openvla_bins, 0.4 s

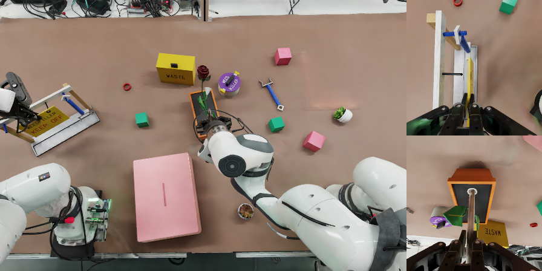R 26 -67 935, -14 -42 90, -97 24 -4, 12. L -622 -67 900, 13 22 97, 58 78 -25, 4. Camera 1045, 0 -34 -94

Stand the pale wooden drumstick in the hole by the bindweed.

128 130 136 127 129 129 0 128 128 128 128 128 128 0
